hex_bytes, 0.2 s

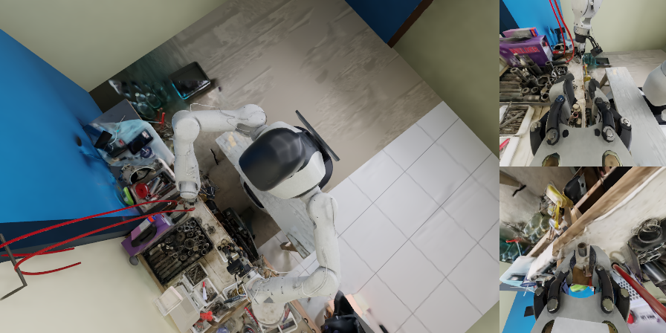R -319 1434 55, -9 97 -21, 2 -21 -98, 24. L -99 1265 -182, -61 17 77, 79 0 62, 24. Camera 1453, 0 99 17, 100 0 0

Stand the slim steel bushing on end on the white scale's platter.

7E88058197F89A97F3CE1800800800800800800CF6
